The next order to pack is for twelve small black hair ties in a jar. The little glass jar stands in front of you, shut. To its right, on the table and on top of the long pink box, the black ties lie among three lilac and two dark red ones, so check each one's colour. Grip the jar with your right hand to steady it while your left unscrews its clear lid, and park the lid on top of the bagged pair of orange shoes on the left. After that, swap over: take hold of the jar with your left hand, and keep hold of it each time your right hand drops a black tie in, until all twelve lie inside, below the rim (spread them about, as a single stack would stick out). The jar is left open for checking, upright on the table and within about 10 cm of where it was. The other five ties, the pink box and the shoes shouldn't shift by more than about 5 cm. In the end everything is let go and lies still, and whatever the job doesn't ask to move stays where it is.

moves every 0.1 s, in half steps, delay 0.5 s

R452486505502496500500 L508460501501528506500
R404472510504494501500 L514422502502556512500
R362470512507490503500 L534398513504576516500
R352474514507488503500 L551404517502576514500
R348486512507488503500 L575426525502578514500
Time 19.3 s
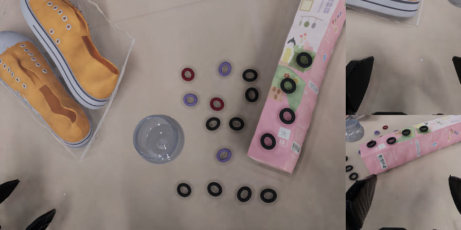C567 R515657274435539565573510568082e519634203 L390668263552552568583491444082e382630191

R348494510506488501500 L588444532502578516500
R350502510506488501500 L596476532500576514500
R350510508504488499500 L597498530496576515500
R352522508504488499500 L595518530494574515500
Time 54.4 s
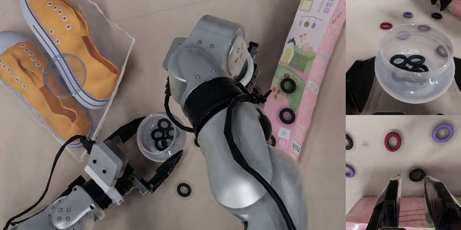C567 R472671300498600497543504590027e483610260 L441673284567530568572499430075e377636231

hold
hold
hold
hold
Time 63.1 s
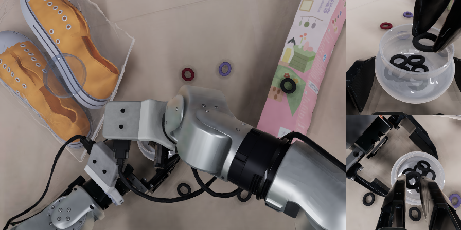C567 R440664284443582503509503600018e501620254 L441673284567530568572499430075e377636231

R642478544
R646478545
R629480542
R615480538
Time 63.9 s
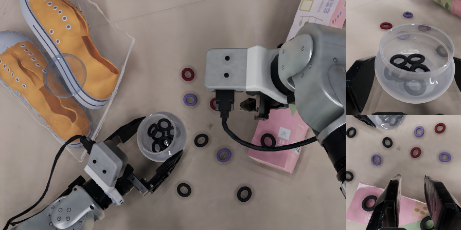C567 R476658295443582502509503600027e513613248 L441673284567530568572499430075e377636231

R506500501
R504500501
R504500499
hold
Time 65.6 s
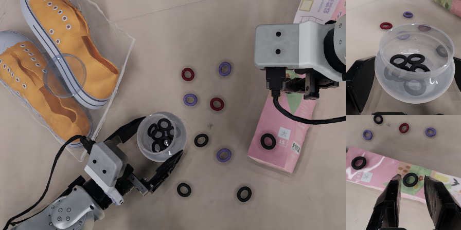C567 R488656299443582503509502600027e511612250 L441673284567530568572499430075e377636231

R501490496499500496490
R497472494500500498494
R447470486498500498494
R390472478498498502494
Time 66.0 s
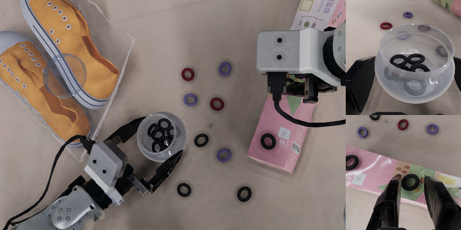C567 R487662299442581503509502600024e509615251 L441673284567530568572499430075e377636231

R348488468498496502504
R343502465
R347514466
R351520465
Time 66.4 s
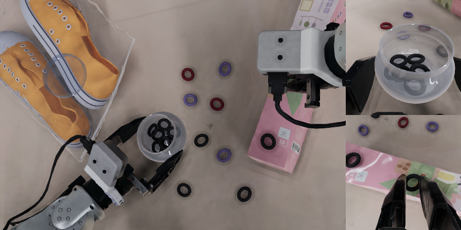C567 R487660299444583504510502599016e511614250 L441673284567530568572499430075e377636231

R371530473
R392536478
R444526492
R477512497
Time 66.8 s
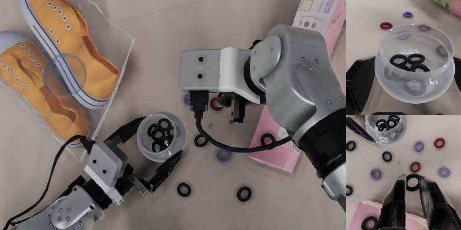C567 R463658294443582503508502600016e509614251 L441673284567530568572499430075e377636231

R501504504
hold
hold
R496500499
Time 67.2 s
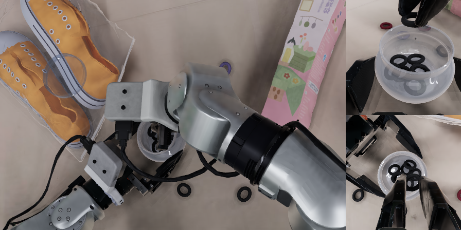C567 R440663289443582502507503600016e498618255 L441673284567530568572499430075e377636231

hold
hold
hold
hold
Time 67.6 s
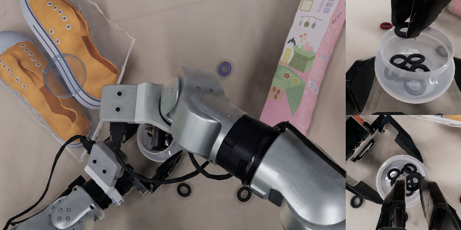C567 R440664289444583503509503600016e497619256 L441673284567530568572499430075e377636231

hold
R500496500500500502514
R500494500500500502511
R556486484500488488507
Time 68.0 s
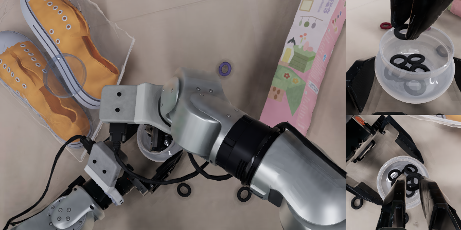C567 R439664289443582503509503600016e497619256 L441673284567530568572499430075e377636231

R615478469500476474500
R601520471501472467500
R543564475500470474500
R506560487500480484500
R514532500501494490500
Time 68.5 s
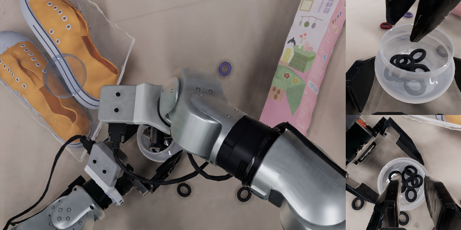C567 R440663289443582502508503600026e498619255 L441673284567530568572499430075e377636231

R510510502
R506504501
R504504501
hold
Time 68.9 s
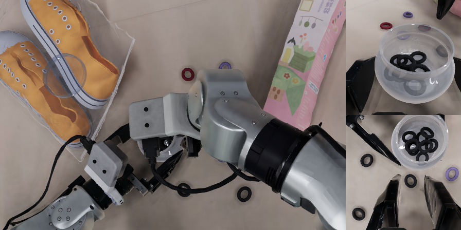C567 R452667284456590495493502600026e504615254 L441673284567530568572499430075e377636231

hold
hold
hold
hold
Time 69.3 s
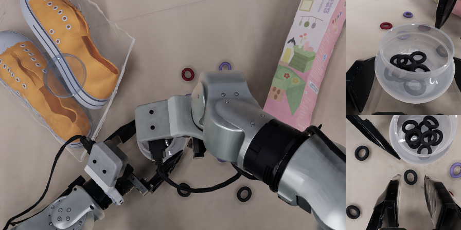C567 R453669284458591495492502600026e503616254 L441673284567530568572499430075e377636231

R500522502
R498542502
R500546502
R503538504
R503520504502500500484
R500508502500500500484
R506468497498500500490
R507432495498500502493
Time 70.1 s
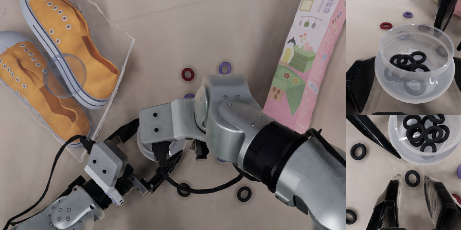C567 R453674284459591494492503600026e502618254 L441673284567530568572499430075e377636231

R497404496499500508493
R481398495498500512494
R445434494496500513504
R419466498496500511490
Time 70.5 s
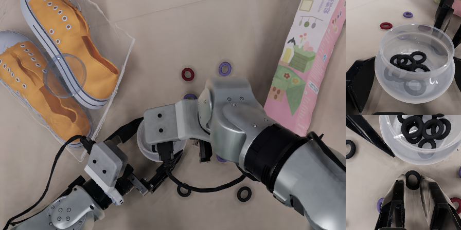C567 R454676285459591496492501600017e502619253 L441673284567530568572499430075e377636231

R409508499496500511490
R425528509499506508504
R455524509499504506500
R483510507
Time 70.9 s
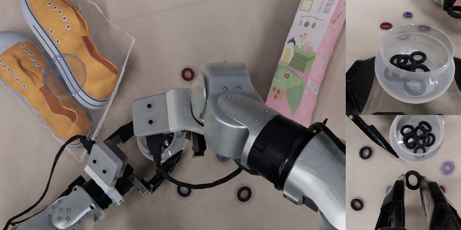C567 R453662285456590496492501600017e504614254 L441673284567530568572499430075e377636231

R503502508
hold
hold
hold
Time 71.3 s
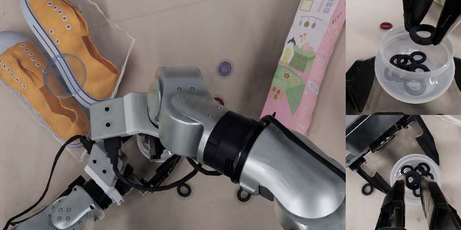C567 R438663284451587492490503599017e495615257 L441673284567530568572499430075e377636231

hold
R500496500500500500514
R500494500500500500510
R548486495500500500506
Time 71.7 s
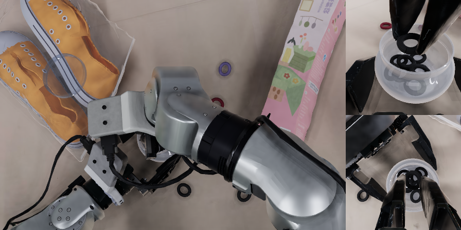C567 R437664285450587493492503600017e493616257 L441673284567530568572499430075e377636231

R596478490
R627474483
R613472471499494504500
R616472475
R616472477501496504500
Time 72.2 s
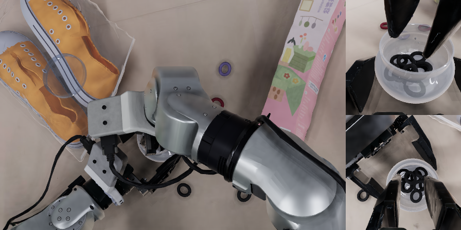C567 R438664285451587493491503600027e495616257 L441673284567530568572499430075e377636231

R596474482501496504500
R577478487501494504500
R540486494501496504500
R518492499
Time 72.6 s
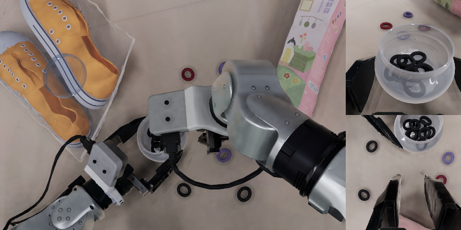C567 R462660284453588495494502600027e511612250 L441673284567530568572499430075e377636231

R500496500
hold
hold
hold
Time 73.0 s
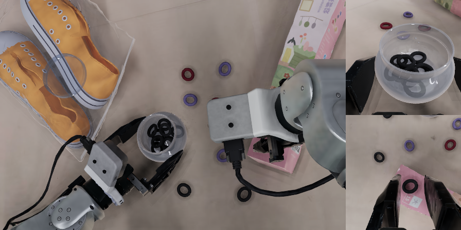C567 R479657280452587494492503600027e521609241 L441673284567530568572499430075e377636231

hold
hold
R502518500
R502538498
R500544500
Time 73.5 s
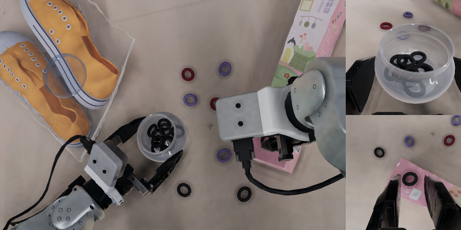C567 R480656280451587494492502600027e521608240 L441673284567530568572499430075e377636231

R500540502
R500522502502498498484
R502510502502498498484
R498486500500500498490
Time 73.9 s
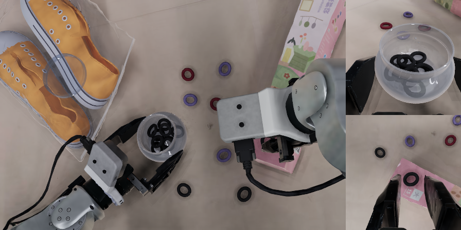C567 R480658280450587493492503600027e521609240 L441673284567530568572499430075e377636231

R496468501500500500493
R441464509500500500494
R383470517500500502494
R346494523498500502504
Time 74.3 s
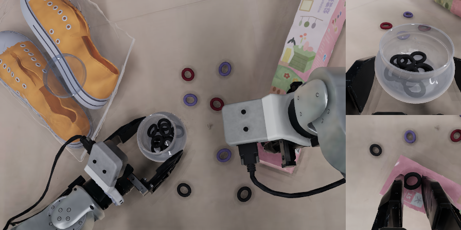C567 R480663280450587494492503600019e521612240 L441673284567530568572499430075e377636231

R350516522
R376538522495508497500
R396548523497508496500
R448536520501506496500
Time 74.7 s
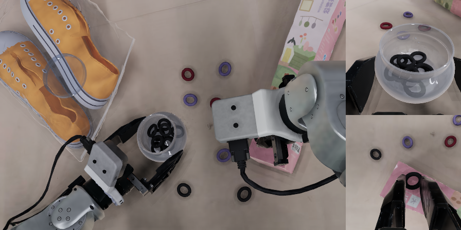C567 R474659282451587494491501600017e518610243 L441673284567530568572499430075e377636231

R484518516503504495500
R503504510
hold
hold
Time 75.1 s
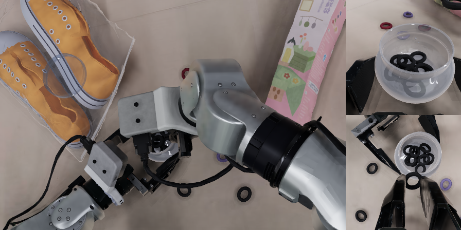C567 R446661284449586492489503599017e503614254 L441673284567530568572499430075e377636231

hold
hold
hold
hold
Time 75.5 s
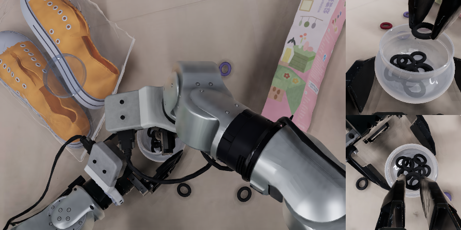C567 R442665286450586493493504600017e497616256 L441673284567530568572499430075e377636231

hold
R500496500500500500514
R500494500500500500510
R541488466501530504507
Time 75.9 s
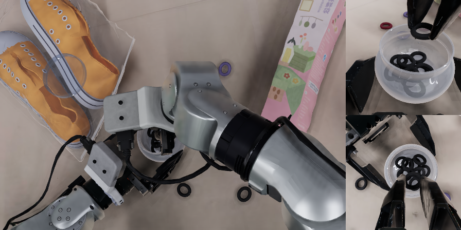C567 R442665286450586493492503600017e497616256 L441673284567530568572499430075e377636231

R585486431501562508500
R612496398499580510500
R603506388501578510500
R582514413505566509500
R570522437509558507500
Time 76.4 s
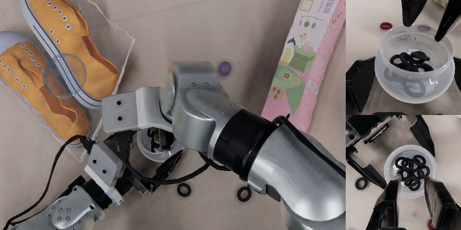C567 R443664286450587496494502600027e499617254 L441673284567530568572499430075e377636231

R538512472509534505500
R513500492507514503500
R496494503
R497502492
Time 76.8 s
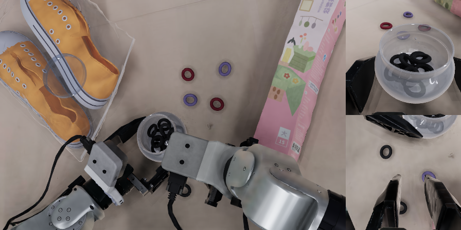C567 R463667270450585518540504591027e517626236 L441673284567530568572499430075e377636231

R497504490
R498504488
R499504490
R499502492
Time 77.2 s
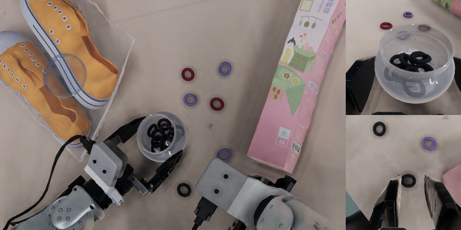C567 R471669265454583532558500582027e521631222 L441673284567530568572499430075e377636231

hold
hold
hold
hold
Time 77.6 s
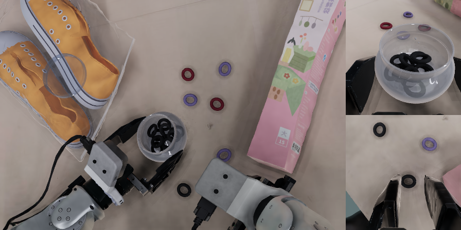C567 R471669265454583532558501582027e521631222 L441673284567530568572499430075e377636231

R502522502
R502542502
R503548506
R503540506
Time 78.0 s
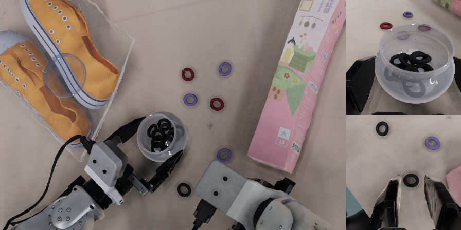C567 R470669264453583531558502582027e521631221 L441673284567530568572499430075e377636231

R501522504502498500483
R500510502502498500483
R473464520503498504490
R449424540505496507493
R418408561508494513493
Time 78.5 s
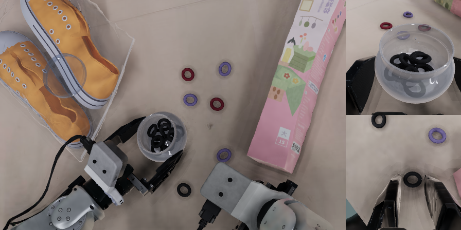C567 R471675264453583531558503581027e521631220 L441673284567530568572499430075e377636231

R413422565506492513493
R402450575506492515504e431490595
R399468584506494513500e434478585
R413512569506496513500
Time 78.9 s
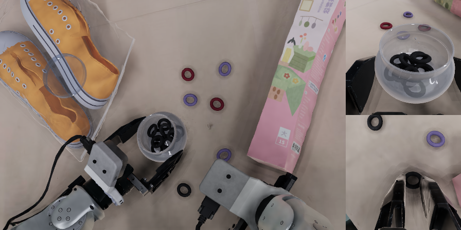C567 R468673267451581532557502582017e519632223 L441673284567530568572499430075e377636231

R429544555506496513500
R469544537507500507500
R485520520507498503500
R495500509
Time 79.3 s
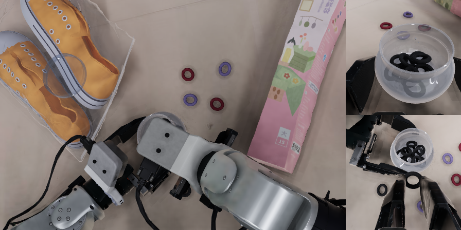C567 R450659280441573534552502586017e508634239 L441673284567530568572499430075e377636231

R497496507
R497494507
R497494507
R497496505
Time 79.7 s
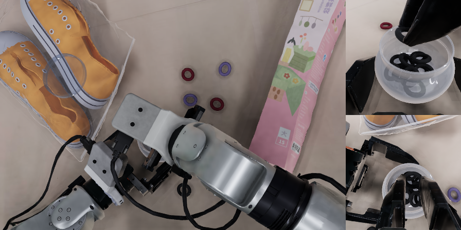C567 R440664288436569534550504586017e502633245 L441673284567530568572499430075e377636231

R498496502
hold
hold
hold
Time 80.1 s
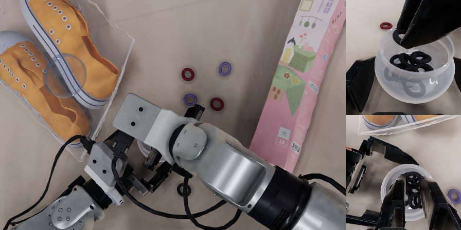C567 R439664288435568534550504587017e502633245 L441673284567530568572499430075e377636231

hold
R500496500500500500514
R500494500500500500510
R517478461498506498506
R532462418497508496500
R542486385495508495500
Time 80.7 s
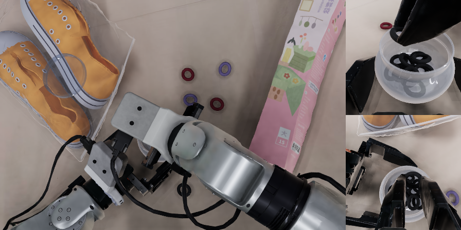C567 R439664288435568535550503587017e502633245 L441673284567530568572499430075e377636231

R545516380497508492500
R534548414497508492500
R516558447e534506444
R503544479e524496474
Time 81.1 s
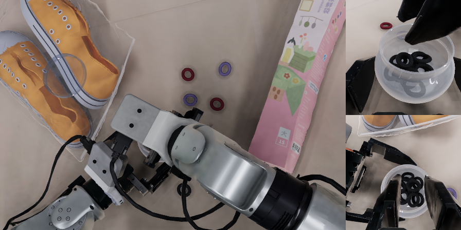C567 R441662285437568537552502585027e502635243 L441673284567530568572499430075e377636231

R496524486
R493508491
R497508490
R499508490
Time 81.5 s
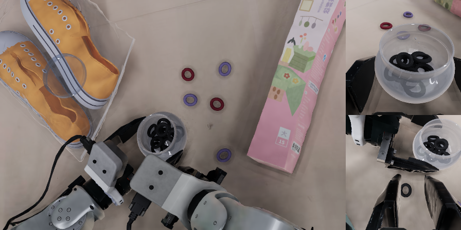C567 R448665268442572538557502582027e507641230 L441673284567530568572499430075e377636231

R499508490
R499506494
R499504496
hold
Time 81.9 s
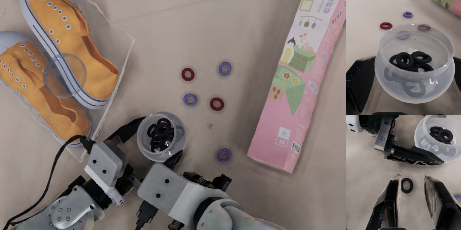C567 R448668267442571540557501582027e510640228 L441673284567530568572499430075e377636231

hold
hold
hold
R500520500
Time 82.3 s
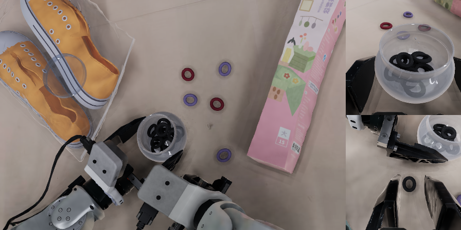C567 R448669266442572539557502582027e510641227 L441673284567530568572499430075e377636231

R500540500
R500546502
R498538502
R498520502500500500484
R502508502500502500484
R502460500500498500490
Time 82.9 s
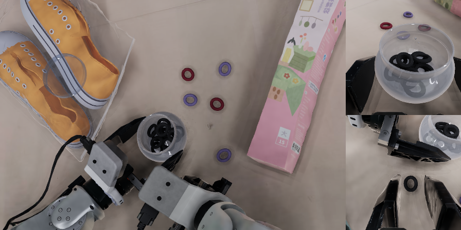C567 R448671266442572538557502582027e510641227 L441673284567530568572499430075e377636231

R500414502500496500493
R490380516501492504493
R486380526501490504493
R482436555500490502490
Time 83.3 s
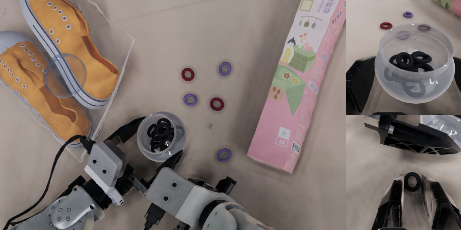C567 R448677267441571539557502582019e510641226 L441673284567530568572499430075e377636231

R479490580498492500490e497450563
R484540581500496500504e511462535
R481560563501496504500
R489546532
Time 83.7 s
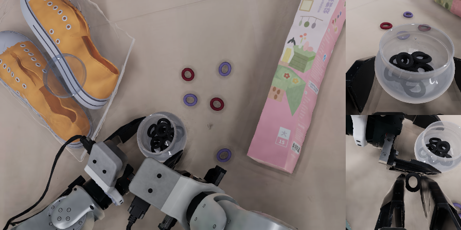C567 R446662270439569539555501583018e507640232 L441673284567530568572499430075e377636231

R497518519
R499500508
R501496506
R501496506
